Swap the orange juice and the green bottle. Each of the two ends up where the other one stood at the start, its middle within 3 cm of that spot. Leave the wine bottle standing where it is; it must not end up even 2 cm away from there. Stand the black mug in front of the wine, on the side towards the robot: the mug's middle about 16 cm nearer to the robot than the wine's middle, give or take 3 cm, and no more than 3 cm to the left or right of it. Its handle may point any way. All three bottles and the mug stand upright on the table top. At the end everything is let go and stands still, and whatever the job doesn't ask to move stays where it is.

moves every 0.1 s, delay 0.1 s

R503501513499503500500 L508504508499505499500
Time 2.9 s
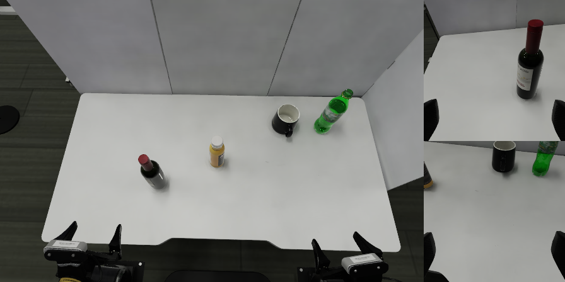C566 R574679264486549586599501515101 L425671270501548588599509494102

R505503526498506500500 L516507517498510498500
R512506550497510500500 L534513532496518496500
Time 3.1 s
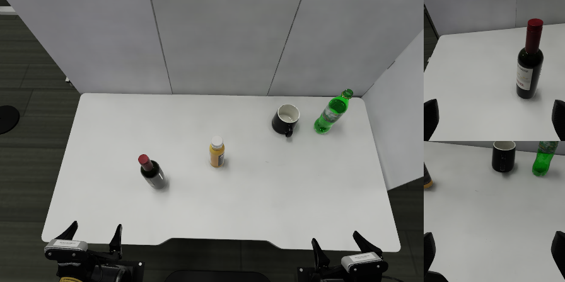C566 R574679266487550586599501514101 L426672271502549587599509493102

R517507568496513500500 L550516543496524493500
R520507579498513500500 L561518548497526491500
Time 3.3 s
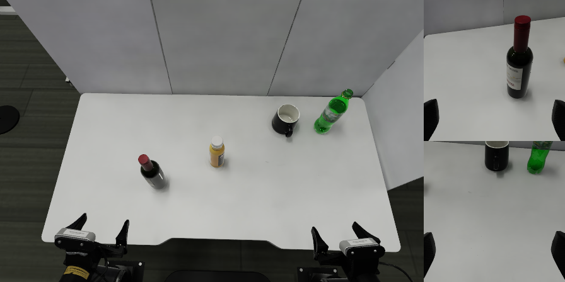C566 R576680274492553584600502509101 L431675276511552585598507482102

R524507584501513499500 L566518549498525490500
R525508585504511499500 L568518548500521490500
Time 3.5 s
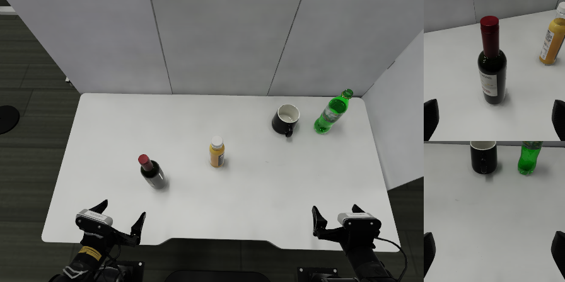C566 R580682287498556583600502501101 L441679284527555579594502467102

R524507586506509499500 L568518547502517490500
R524505587510507499500 L567518546504512491500
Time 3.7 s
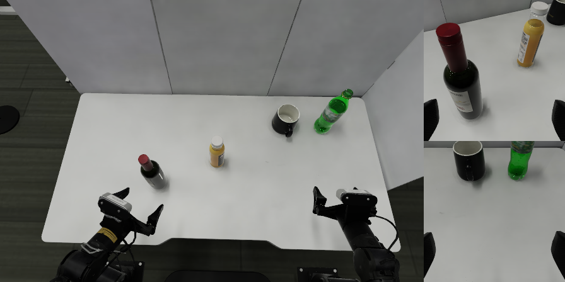C566 R584686300503557582600501496101 L453683291539555574589497455102

R525504587512507498500 L564518545506509492500
R526505587516506498500 L561520547509504494500
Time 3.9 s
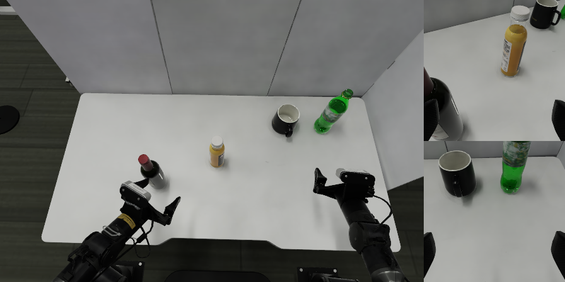C566 R587687310506555583600501493101 L461686296545553572586495449102

R527506586518506497500 L559520549512501494500
R526506585520505498500 L553520554515497496500
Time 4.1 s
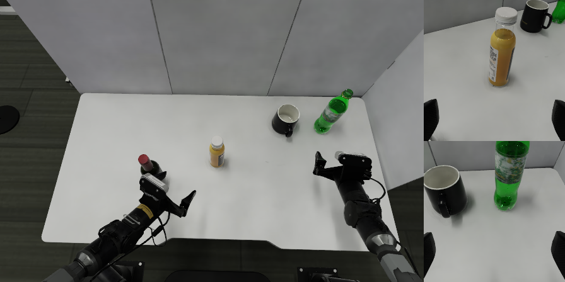C566 R593691328510549586599500489101 L474693305550550570583494445102

R525507583520504498500 L549520556516496497500
R520507567516503499500 L538516547513497498500
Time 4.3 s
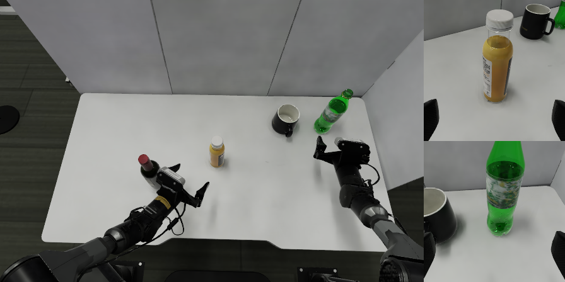C566 R597694342513541590599500486101 L483698313550545574584497445102

R515507551511502499500 L527513538509497498500
R509503529507501499500 L516506522505498498500
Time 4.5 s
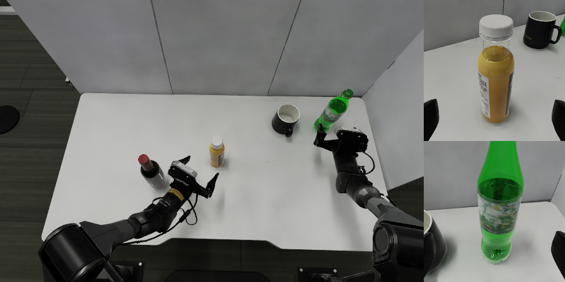C566 R600696353515534593599500485101 L490702320549540578585500447102

R506499514504501499500 L509500511503499498500
R504497505 L504497504
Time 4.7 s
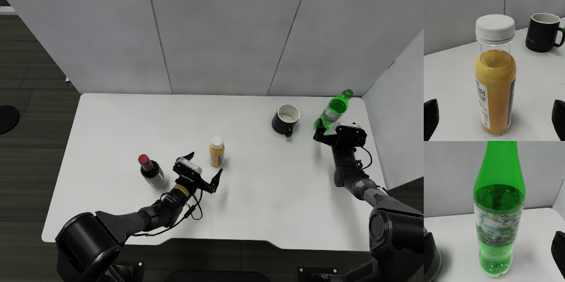C566 R601698357515531594599500484101 L492704324549538579585501447102

R504496504 L503497502
R504496503 L503497502
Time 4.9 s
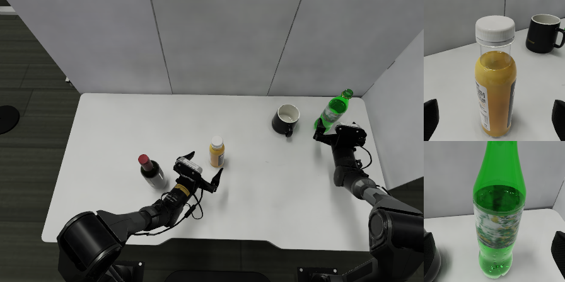C566 R601698357515531594599500484101 L492703324549538579585501447102

R504496503 L503498502
R504497502 L503498502
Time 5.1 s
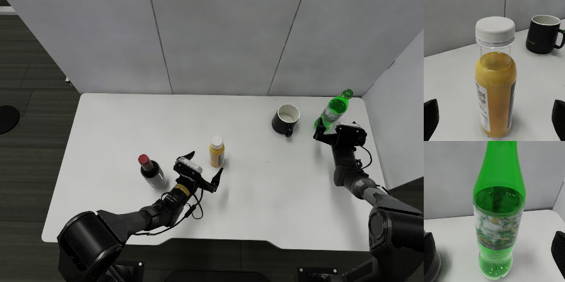C566 R602697358515530594599500484101 L492703324549537579585501447102

R503499502 L502498501
hold
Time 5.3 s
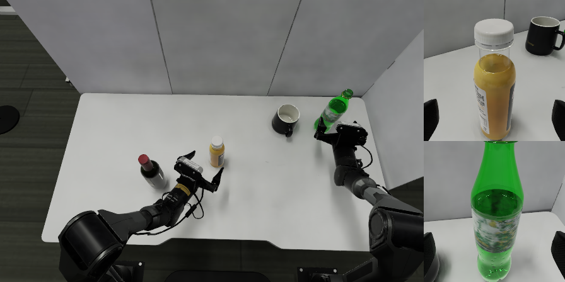C566 R602697358516530594599500484101 L493703324549536579585501447102

hold
hold
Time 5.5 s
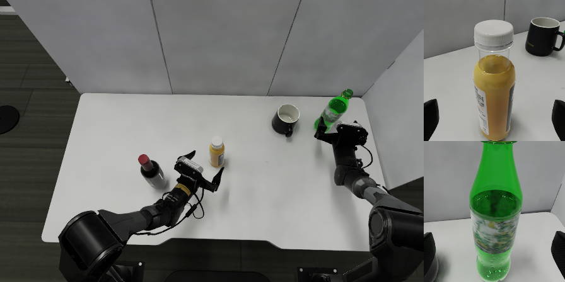C566 R602697358516529594599500484101 L493703324549536579585501447102

hold
R501503506 L504504509
R503506513 L509508517
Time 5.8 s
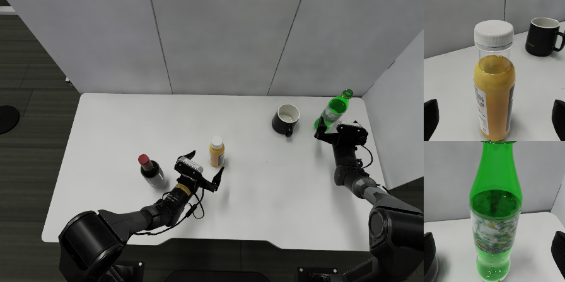C566 R602697358516529594599500484101 L493703325549536579585500447102

R505512524 L514514529
R506516532 L518517537
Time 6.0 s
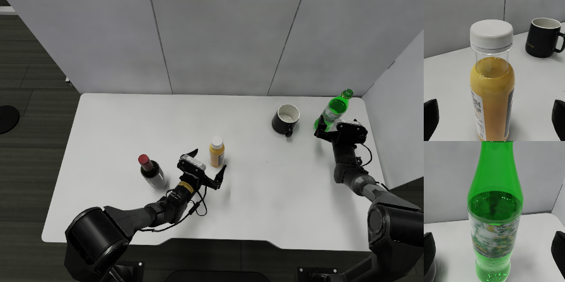C566 R603698360516529594599500483101 L495704326549536579585500448102

R505516533 L515516533500501501474
R503515529 L511514525500501502474
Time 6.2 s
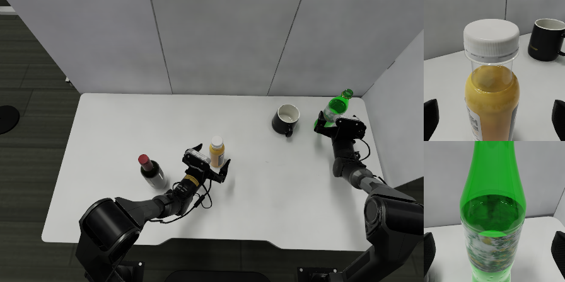C566 R605700367516528595599500483101 L499707334549535580585499448095

R501513521498500501483 L506511515499501502487
R500510514498500501483 L503508510
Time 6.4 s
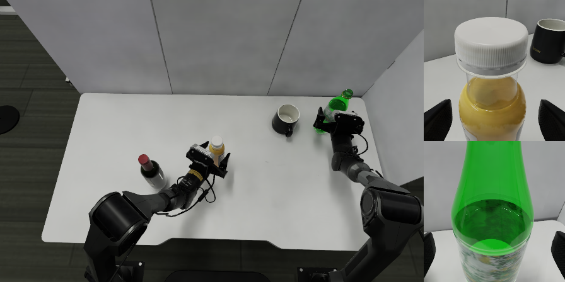C566 R606702371516528595599500483101 L501709337549535580585500448077

R500508509498499501491 L501505505499501502460
R499506506 L499503502499501502460
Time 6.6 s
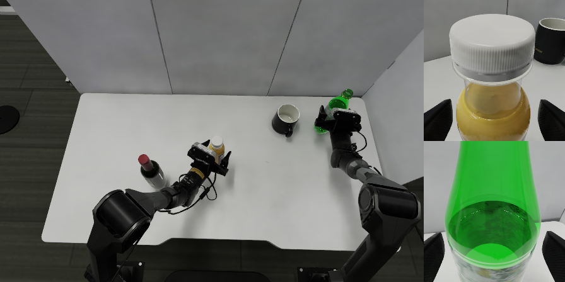C566 R606704374516528595599500483085 L502710339549535580586500448069

R499504503499500501460 L498503501499501502460
R499503501499500500460 L498503500499501502460
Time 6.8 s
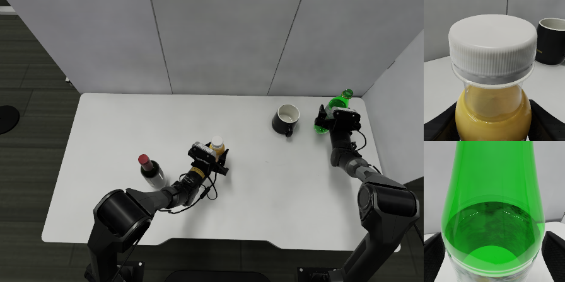C566 R606705375516528595599500483077 L502710339549535580585500448052

R499502500499500500460 L498503500499501502460
R499502499499500500460 L498503500499501502460
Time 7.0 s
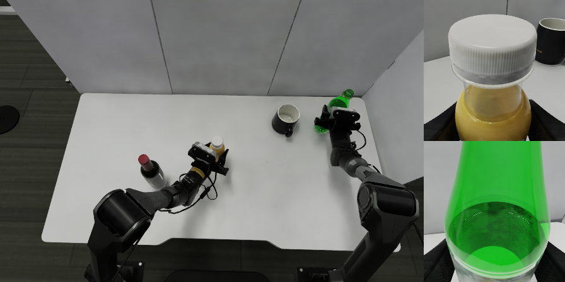C566 R606705375516528595599500484060 L502710339549535580585500448052

R499502499499500500460 L498499500
R499502499499500500460 L498495500
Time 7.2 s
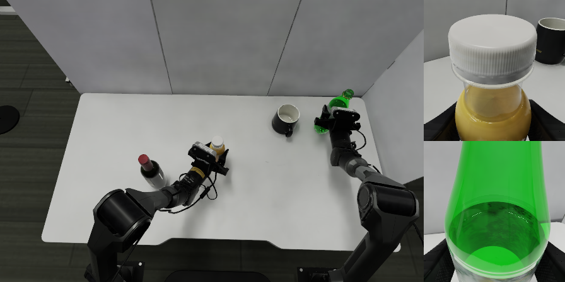C566 R606705375516528595599500484060 L502710339549535580585500448052

R499498499 L498487499
R499494499 L498478499
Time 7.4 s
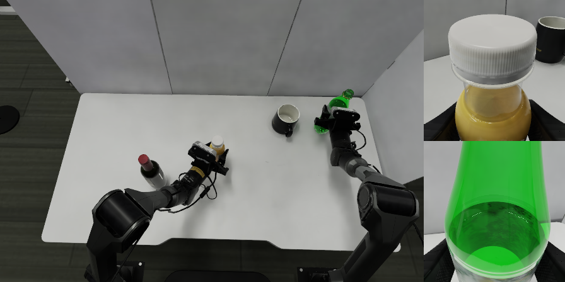C566 R606705375516528595599500484060 L502710339549537579585500447052

R499485499 L499473500
R499477499 L499468503503499498490
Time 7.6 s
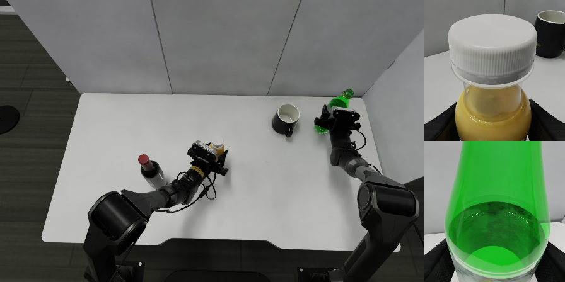C566 R606705375516529594599499484060 L502710338549541577584501446052

R499472500 L500468505505498496490
R500466501 L501471507506498496490
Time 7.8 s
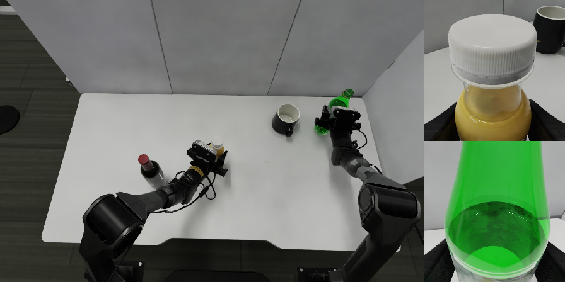C566 R606705374516533593599499484060 L501709337548544576584501446052

R500467503504500500490 L502474507507498496490
R500468504506500500490 L502475507507498496490
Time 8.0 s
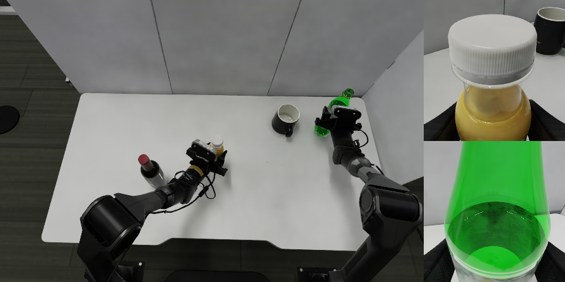C566 R606705374516537592599500484060 L501708338548544576584501446052

R500468505508500499490 L503474507507499495490
R500467506509500499490 L503474507507499495490
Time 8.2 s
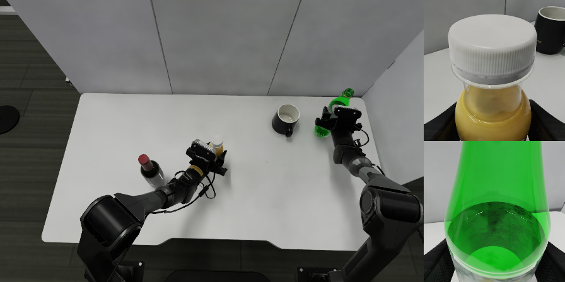C566 R606705373515538591599500484060 L501708338547544576585501447052

R500467506509500499490 L503478506506499496490
R500467506509500499490 L502484504505499497490
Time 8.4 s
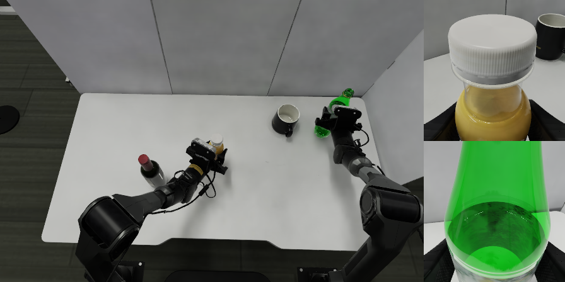C566 R606704373515538591599500484060 L501705339548541578585501447052

R500470505508500499490 L501492502503500498490
R500476505507500499490 L501498500
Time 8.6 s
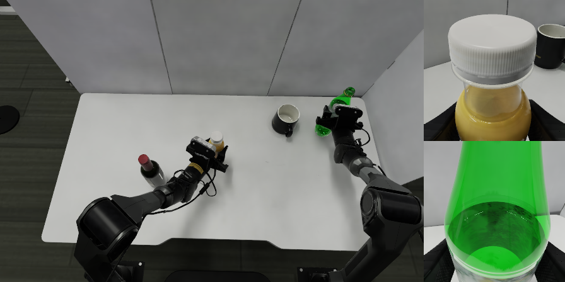C566 R606702374516536592599500484060 L501702340548538579585501448052

R500485503505500500490
R500493502
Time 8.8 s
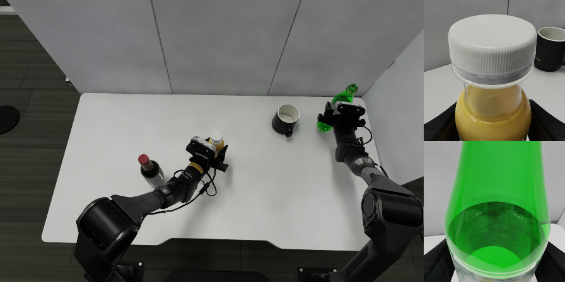C566 R606698375516532593599499483060 L501702340548537579585501448052

hold
hold
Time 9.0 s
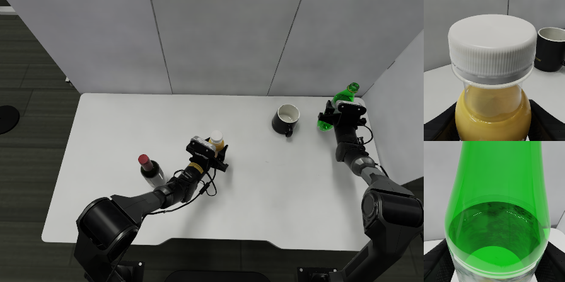C566 R606697375516531594599499483060 L501702340548537579585500448052

hold
hold
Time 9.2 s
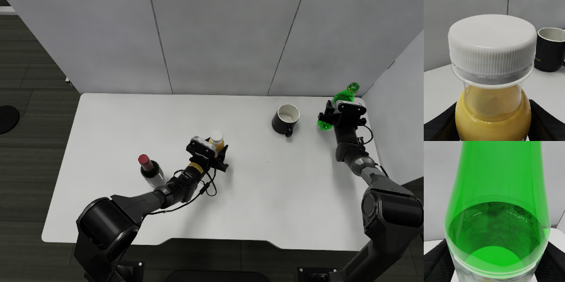C566 R606697375516531594599500483060 L501701340549537579585500448052

hold
hold
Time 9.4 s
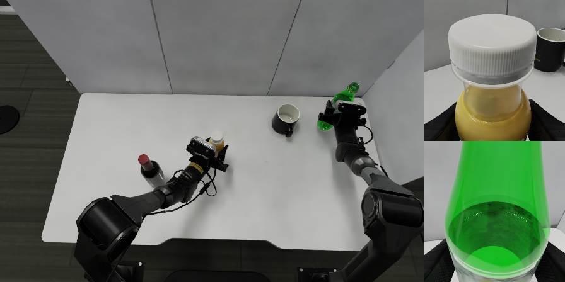C566 R606697375516531594599500483060 L502701340549537579585500447052

L505499506
L511497513499502500490
L524493526499504501490
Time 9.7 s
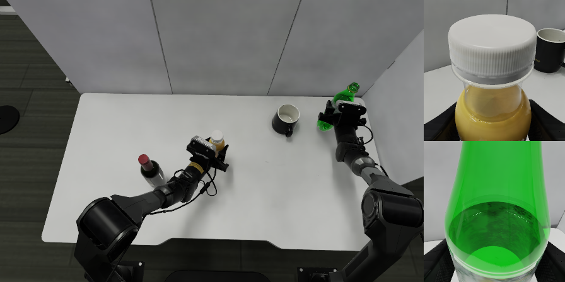C566 R606697375516531594599500483060 L502701340549536579585500447052

L532491535499506501490
L537492545499506501490
